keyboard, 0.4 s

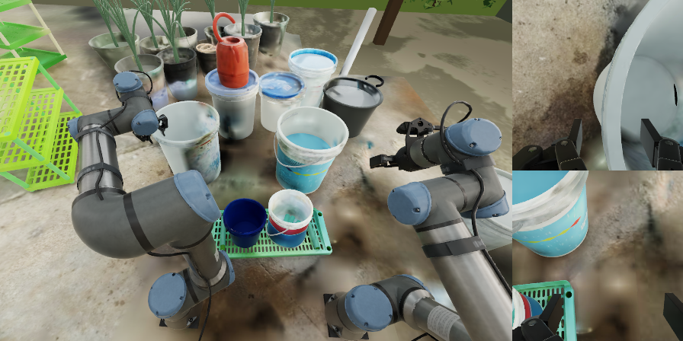R 444 533 473, 3 86 50, 100 0 -5, 88. L -413 636 710, -10 96 27, 71 -12 69, 55. Camera 976, 2 77 64, 100 -3 0

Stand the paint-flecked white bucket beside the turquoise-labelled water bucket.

L> a1 f4 w1 x1
